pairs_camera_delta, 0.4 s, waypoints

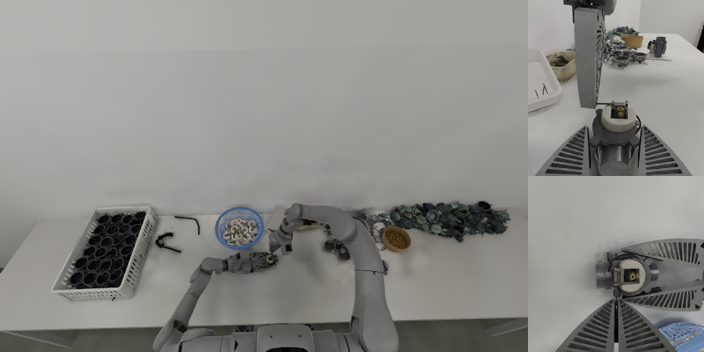R 44 407 1303, -27 64 72, -93 2 -37, 1. L 21 463 1300, 88 7 47, 29 70 -66, 66. Camera 1299, -2 -68 -73

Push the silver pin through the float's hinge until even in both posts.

R: position x=+1 y=+2 z=-2 rotation rx=+0.0 ry=+0.1 rz=+0.0 grip=-1 | L: position x=-1 y=+1 z=+1 rotation rx=-0.2 ry=-0.2 rz=+0.1 grip=-9
